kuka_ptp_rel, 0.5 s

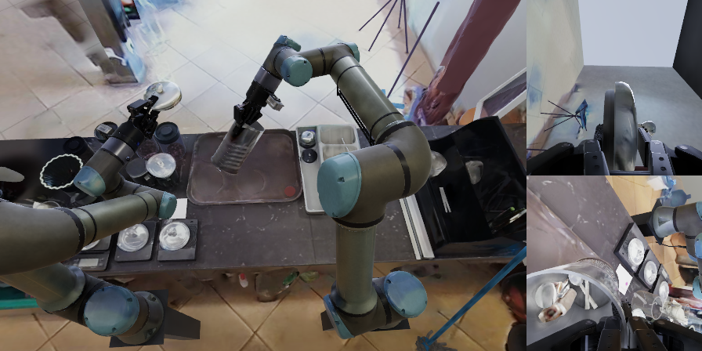R joints 103 -60 67 -75 -51 -31, 530 50 268, -43 55 -72, -42 58 70, 5. L joints 69 -83 136 -233 -95 91, 556 290 376, 90 -43 0, 0 0 100, 37. Camera -103 1 1059, 50 -3 -87, -5 -100 0

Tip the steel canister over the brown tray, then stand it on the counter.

R: PTP_REL {A1 2.96, A2 -0.51, A3 1.36, A4 -0.21, A5 0.04, A6 -1.11}
R: GRIP(0.2)
L: GRIP(0.4)
